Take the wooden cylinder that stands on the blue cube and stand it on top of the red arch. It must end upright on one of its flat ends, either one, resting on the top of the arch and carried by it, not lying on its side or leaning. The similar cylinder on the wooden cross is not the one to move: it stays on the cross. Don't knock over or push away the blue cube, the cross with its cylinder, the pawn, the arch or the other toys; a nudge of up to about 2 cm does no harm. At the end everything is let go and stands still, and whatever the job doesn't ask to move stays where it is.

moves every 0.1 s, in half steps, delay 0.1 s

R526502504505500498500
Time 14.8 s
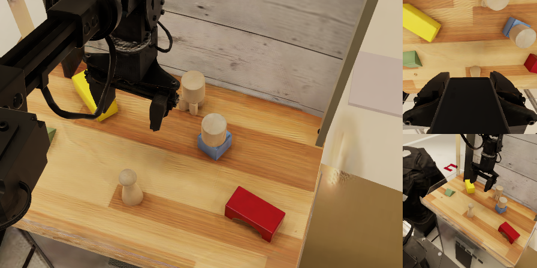C560 R483628334492598485407498537051

R554500505510498497500
R570502507512500496500
R575508505512504496500
R566512501510502495500
R543508499506502496500
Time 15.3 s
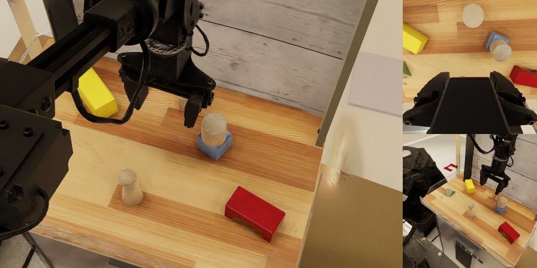C560 R494629336494600493407496536051

R532508499503502497500
R532514501505498498500
R532516499505498498500
R529512498
R522510498503500497500
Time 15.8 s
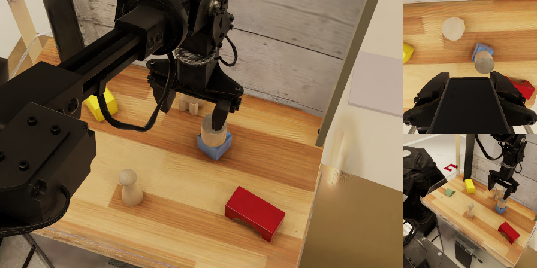C560 R500632336495600497407497536051

R520510499
R520508497
R520510497503500499500
R520508497
R514504497
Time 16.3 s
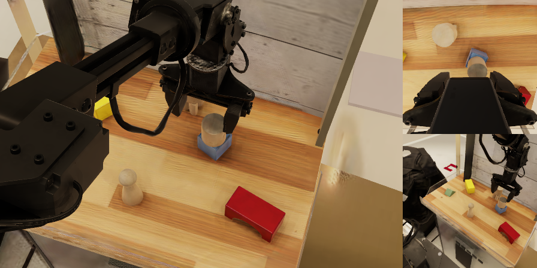C560 R502634337496600499407497536051

R510502497
R509500499
R508500496
R507500498
R509500499
R507500498
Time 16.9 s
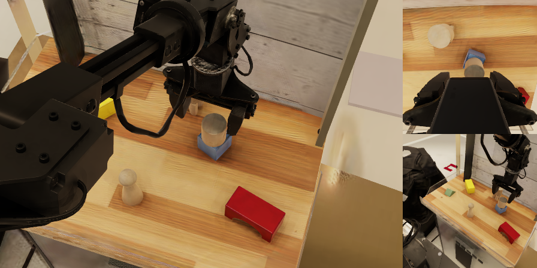C560 R503635337496600499407497536051

hold
hold
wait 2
R500512500
R502522501501498498500
R498526499
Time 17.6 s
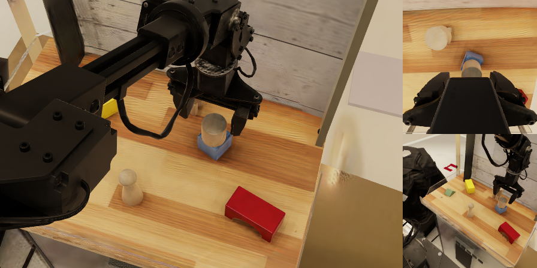C560 R504636337497600500407497536051

R498522499
R496520499
R496520499
R497520497
R497518497
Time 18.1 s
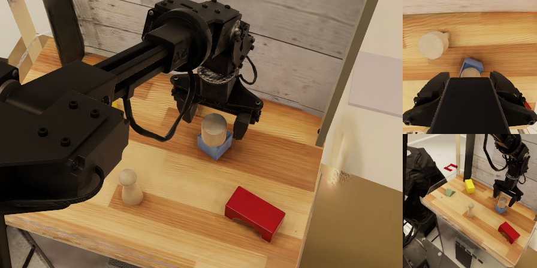C560 R505640338498600501407498536051

R494516498
R494508498
R496504499
R496502499
R496502499
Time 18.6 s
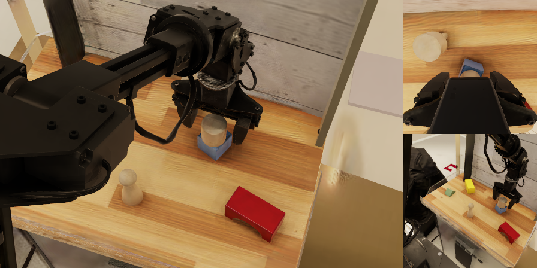C560 R505642338498600501407498536051

R496502499
R496502499
R496502499
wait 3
R498500499500500500467
R498500499500500500467
R500500500500500500479
R500500500500500500490
R500500500500500500490
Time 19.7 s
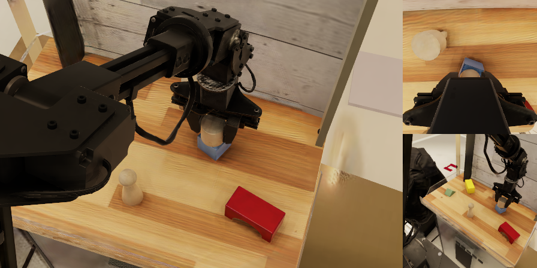C560 R505643338498600500407498536029

R500500500500500500490
R500470500
R501442498
R515434471
R533426451506500496490
R542456434
R543484426503506499490
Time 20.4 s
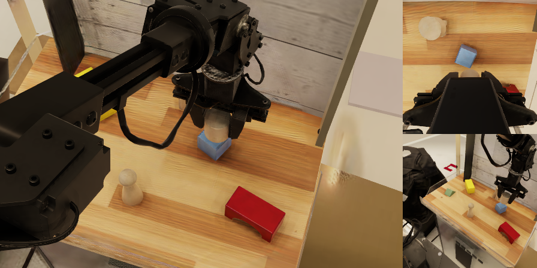C560 R507632332497600500406498533029

R539498429
R534512444503506499490
R525522462503506499490
R516528470
R513522477
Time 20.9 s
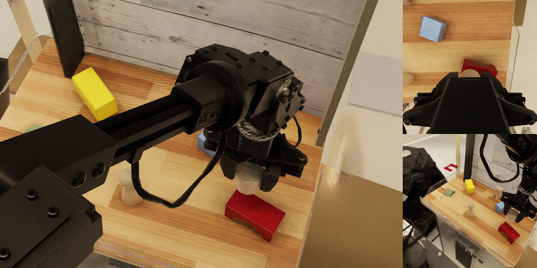C560 R514635318498600500406498534029

R511518481
R508516484
R505516491
R502516494
R501516498
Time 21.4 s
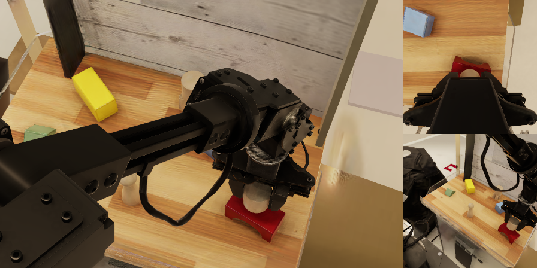C560 R516639315499600500406499534029

R501516496
R503516497
R501510498
R501504498
hold
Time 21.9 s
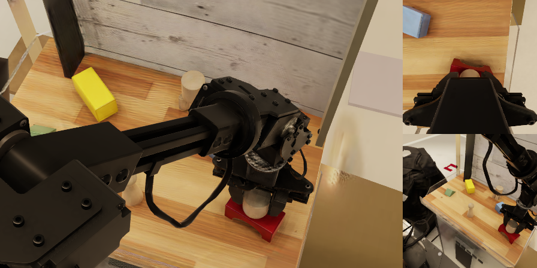C560 R516642315499600500406499534029

hold
R503500499502502501523
R503500499502504501523
R501500498500502500516
hold
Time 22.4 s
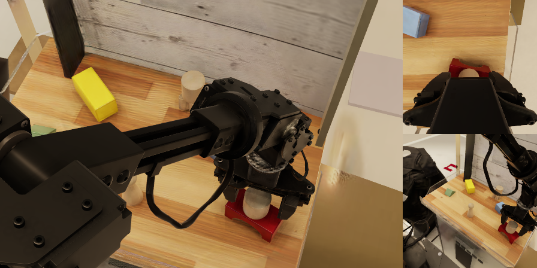C560 R517642315499600500406499534049

hold
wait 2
R500476500
R500452500
R502426501
R505404504
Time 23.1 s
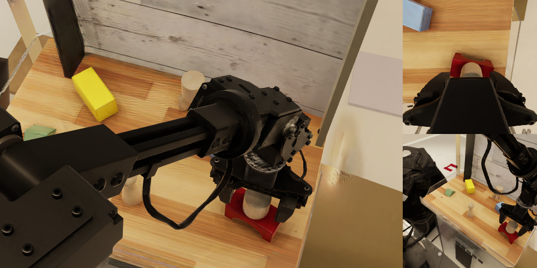C560 R515639314496600498406497534050

R507434505506500496500
R507470505504500495500
R502492501
R501492503
R501492503
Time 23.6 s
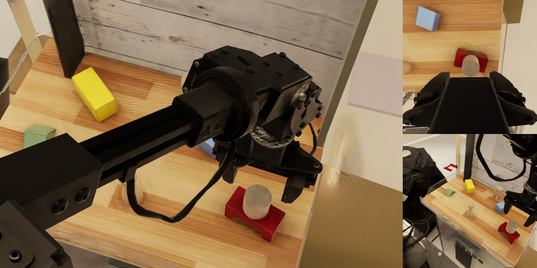C560 R516629314497600499406497534050

R501492503
R499496502
R502496501
hold
hold
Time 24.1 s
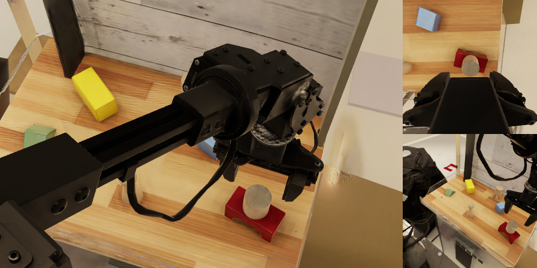C560 R516628314497600500406497534050

hold
hold
hold
hold
hold
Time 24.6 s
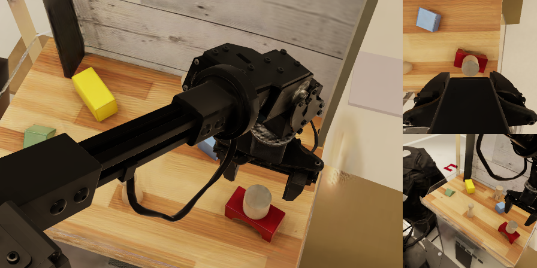C560 R516628315497600500406497534050

hold
hold
hold
hold
hold
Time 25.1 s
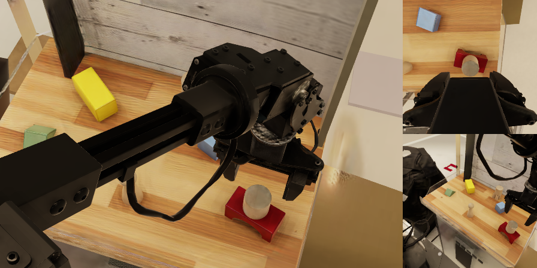C560 R516628315497600500406497534050

done
